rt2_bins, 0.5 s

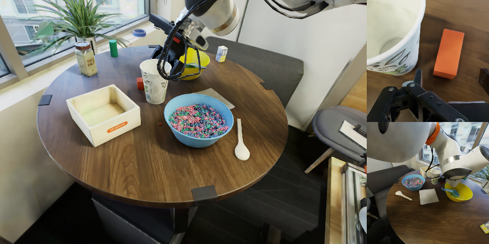R 793 27 22, 24 55 -80, 91 -42 -2, 77. Camera 421 514 392, 33 -66 -67, -85 -52 10

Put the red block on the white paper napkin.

0 128 128 128 128 128 127 148
